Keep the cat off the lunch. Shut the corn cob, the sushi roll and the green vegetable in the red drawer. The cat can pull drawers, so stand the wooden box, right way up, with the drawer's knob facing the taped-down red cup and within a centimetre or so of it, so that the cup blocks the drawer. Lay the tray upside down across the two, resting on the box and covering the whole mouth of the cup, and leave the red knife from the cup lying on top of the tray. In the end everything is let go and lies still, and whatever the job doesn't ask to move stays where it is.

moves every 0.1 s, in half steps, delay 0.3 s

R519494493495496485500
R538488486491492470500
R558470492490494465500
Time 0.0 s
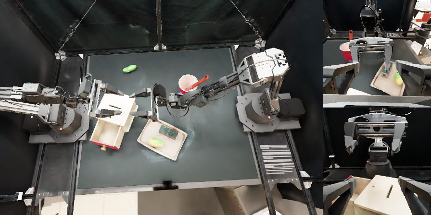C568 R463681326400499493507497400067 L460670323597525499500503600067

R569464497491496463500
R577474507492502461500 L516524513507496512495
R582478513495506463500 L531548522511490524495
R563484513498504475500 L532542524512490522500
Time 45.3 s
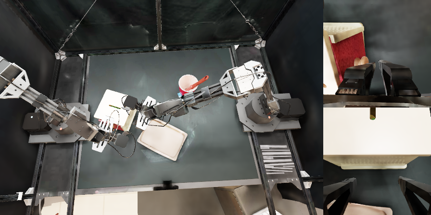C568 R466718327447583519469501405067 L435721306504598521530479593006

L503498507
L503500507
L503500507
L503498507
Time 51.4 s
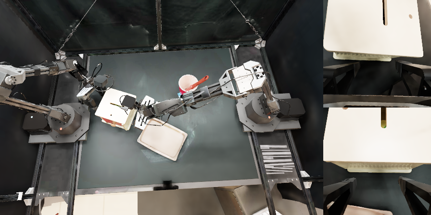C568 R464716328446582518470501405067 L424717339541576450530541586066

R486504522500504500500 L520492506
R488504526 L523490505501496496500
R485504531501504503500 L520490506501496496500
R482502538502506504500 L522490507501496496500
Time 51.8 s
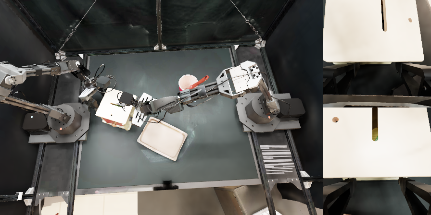C568 R462716331446582519469501405067 L426717338540576450530541586066

R492500557501502506500 L531488518502488494500
R502502578501498503500 L541488529502482494500
R519502599501486503500 L554486545502472494500
R531494611501478506500 L564484559503466492500
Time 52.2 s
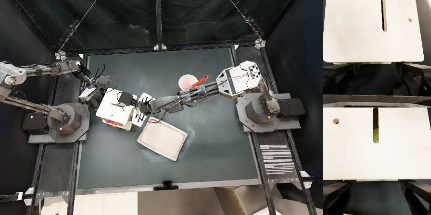C568 R462716330447583518469501405067 L427717338540576450530541586066

R535490616500476507500 L570482565504462491500
R534488608499476509500 L574480565504462491500
R532484597496476509500 L574480562505464492500
R529480588496476509500 L572480561505466492500
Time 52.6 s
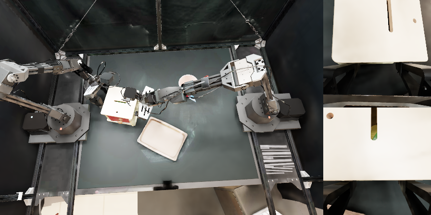C568 R467718340447584511484502401067 L432717344546577455517541589067

R529482581495474508500 L574478562505464492500
R529480576495470508500 L576476566505462492500
R515478546496482507500 L560478551505474492500
R510478540495480508500 L560476554508472491500
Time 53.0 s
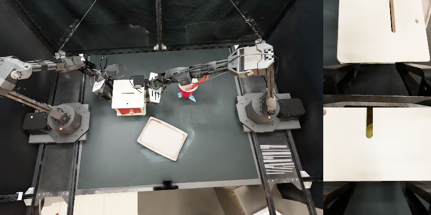C568 R476720355446584499505501400067 L440717352554577466498541591067

R509476544495472508500 L566476560505466492500
R504478534496478507500 L561474556508472491500
R501478534496478507500 L564472563508472491500
R504482538496470507500 L571472567505468492500
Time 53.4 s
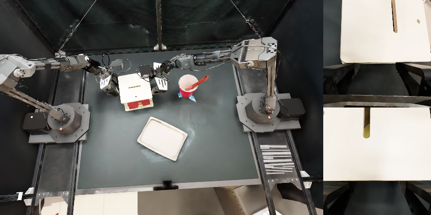C568 R482720367447584488522500402067 L447717358558578476483541590067

R499486528494476506500 L565470561508472491500
R508492513491484506500 L571468560508480491500
R525496502492488505500 L583466559508488491500
R532498499491492503500 L587464561508490491500
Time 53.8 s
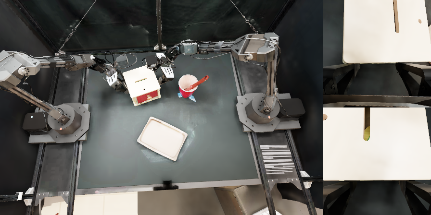C568 R488718379449584480536500407067 L455717365561578486469540586067

R538496496491494503500 L592462560509492489500
R543492497492496505500 L596462562509494489500
R538492493492496505500 L591460562509496489500
R538490493492496505500 L594458561509496489500
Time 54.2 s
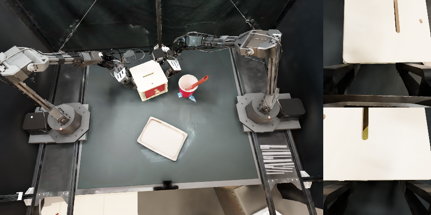C568 R496719387450583476541499409067 L464718371561578489464540584067

R538488496492496505500 L596454562510496488500
R534488496492496505500 L593454558510496488500
R534490496494494506500 L594450557510496488500
R537488498494494506500 L599450557509498489500
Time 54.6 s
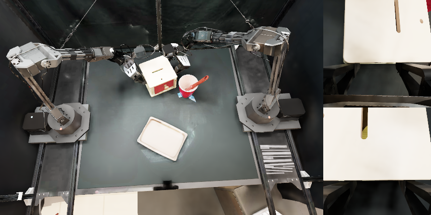C568 R508719393450583476541498409067 L476718378561578490464540584067

R531488496494494506500 L595446555510498488500
R535490475492494505500 L597446530510498488500
R538490456491494506500 L603446510509498487500
R524492449491494506500 L590446501509498487500
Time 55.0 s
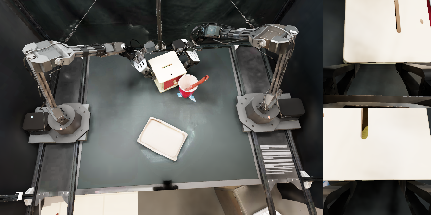C568 R520719399450583476540497409067 L487718385561578490464539585067

R508496433492492505500 L572446485509498487500
R498500415491492503500 L562448459509498487500
R494502415492492502500 L559450453508500488500
R486504419490490501500 L555452448506502487500
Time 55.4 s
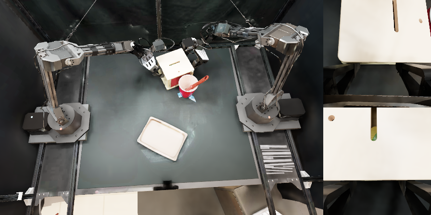C568 R529718399449583476540498408068 L496718386561579491463539584067

R479504434490490501500 L547446464506502487500
R476506441489490502500 L540444478506500487500
R484504463492494502500 L522456488504498491500
R493500478494496501500 L509468489503498492500
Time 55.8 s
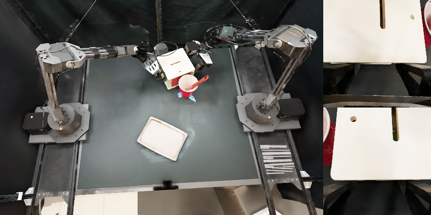C568 R533718394449583477540499408067 L500719381561579491463538585067

R498500489496498502500 L500476493501498496500
R502500497 L492482502
R508502503497502501500 L489482510504498498500
R513502506 L489476510505498496500
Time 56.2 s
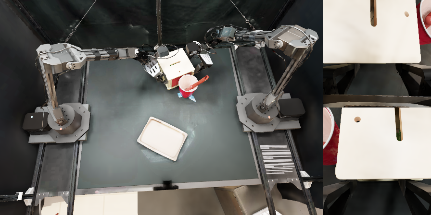C568 R533717393449583476540499408067 L500720378560579489463539584066

R518504509 L488470511506496494500
R521508509 L488464511507496493500
R522508507494502498500 L490462512507496493500
R522510503494502498500 L490464512507498493500
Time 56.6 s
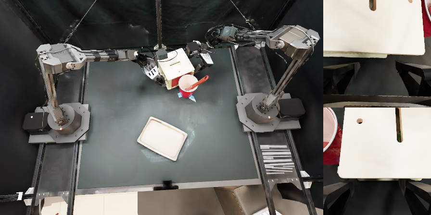C568 R533716393449583477541500409067 L498723375559580487463540584066

R519510503 L491462513507498493500
R514510500 L496462517507498493500
R510508499 L502464518507496493500
R507508497 L505464518507496493500
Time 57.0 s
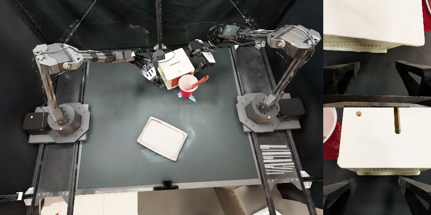C568 R536716395449583477541500409067 L495722374559580487463541584066

R507508497493502500500 L504466517506498494500
R507508497 L504466517506498494500
R506510499 L506466516506498494500
R506510499 L505472515506498494500
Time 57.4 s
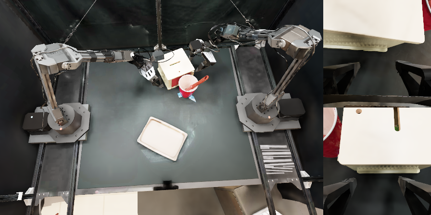C568 R537716395449583477541500409067 L494722374559580488463541583066

R504510498 L504480512505498496500
R501508496 L505488508
R499508497 L504494505
R500504500 L503496502
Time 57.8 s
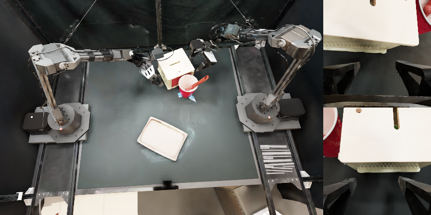C568 R537716395448582476540499408067 L494719375560579490463540584066

hold
hold
hold
hold
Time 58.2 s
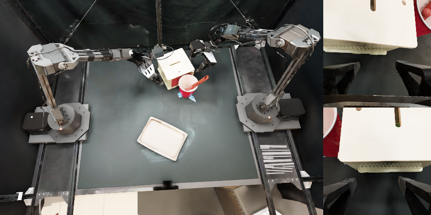C568 R537717395448582475540497408067 L495718376561579491463539584066

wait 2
R510474495501506491485 L490500472492496502469
R523448491501512484485 L477502444484492502469
R525428490502512482492 L466506423479492503482
R514424485503508481500 L469510413477492502500
R503426485504508479500 L469512408475490502500
R494426484507506478500 L469514408473488504500
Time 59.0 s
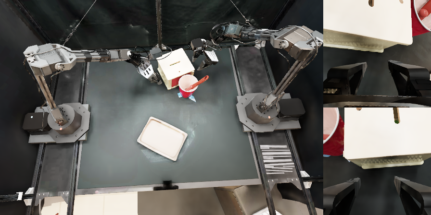C568 R541713394453585476534493406053 L493717372562578489460543581038

R486430481507506478500 L466514409475488505500
R481432481507506478500 L466514409475490505500
R479436481510504478500 L465516411475490505500
R474438478511504479500 L465516408473490504500
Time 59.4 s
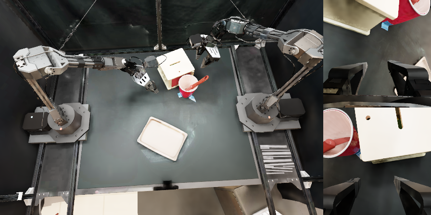C568 R543703391465591478526487404053 L489717358563576483454554571037

R469440475511506479500 L464516409473490504500
R467442474511506479500 L464516409475490505500
R463450469511506479500 L462518411475490505500
R462458463514506478500 L462518408474490507500
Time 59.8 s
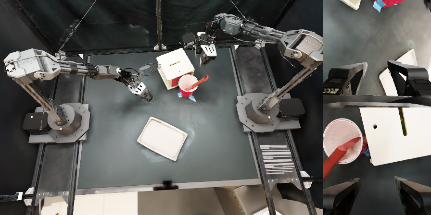C568 R541695386480596482519486403053 L484716344564573478449563558037

R461462460514506478500 L461520410474490507500
R465468455513506480500 L461520410474490507500
R468474453513506480500 L459522413476492508500
R472478455513506484500 L462520423478492507500
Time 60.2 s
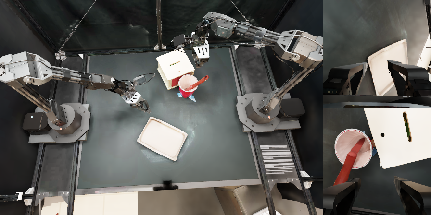C568 R536688380494599488511489401053 L480716330566570472444570545037

R475482465512504489500 L467520438484496506500
R485488469509504489500 L475520465491498506500
R490494472508504491500 L480520482496500507500
R491496473507502493500 L482520491498502506500
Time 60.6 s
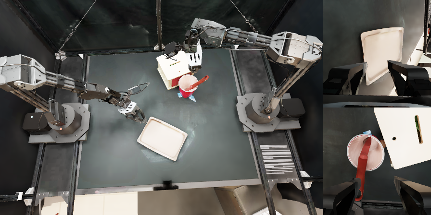C568 R532685372507600494506494400053 L476716317567567468441575531037

R492496476506502494500 L482522491498504506500
R491496480505502496500 L484522492498504506500
R492494483504502498500 L484522492498504506500
R491494485504502498500 L487520491498504506500
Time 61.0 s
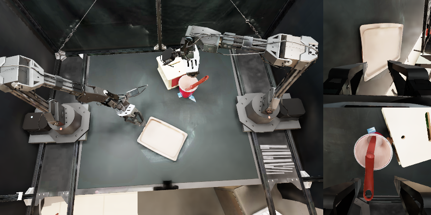C568 R532685366515599497503497400053 L475716315568566468440575528037

R490494486506502499500 L492512495
R491496485507500497500 L494508498
R489492491 L497506501
R491492496
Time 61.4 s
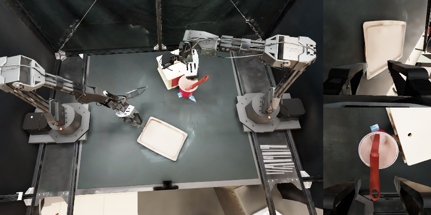C568 R532686363519598498501498400053 L474718314566567466440574529037

R490492501
R490490501
R490490501
R490490501
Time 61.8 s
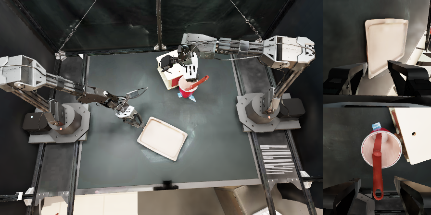C568 R533686362522598499501499400053 L473719313565567466439574529037

R491494499
R494496498
R496498499
hold
hold
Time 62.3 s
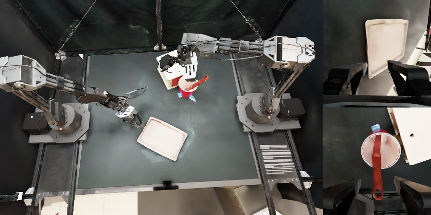C568 R532685362520598500501500400053 L473719314565567466439574529037

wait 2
R529508502 L504510498
R558518502 L505522496
R573518502 L506526494
R572526504 L504526493
R569536504 L505524492
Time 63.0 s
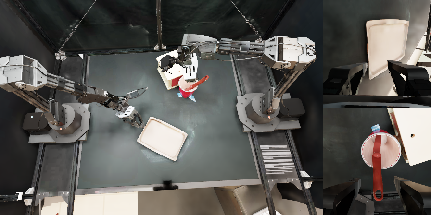C568 R533686361520598501501500400053 L473720314566568466439574529037

R550542504 L504520491
R532542502 L504516491499504497500
R521536501 L503514492
R518528502 L502514494
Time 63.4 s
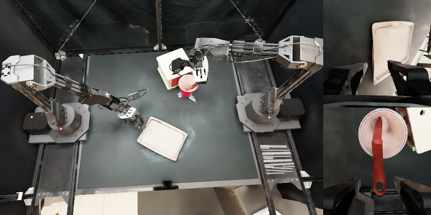C568 R544691361519598501501501400053 L474725314566568467438574528037

R514516504 L501510496
R512508503 L498510496
R512506503 L495510497
R512506503 L495508497
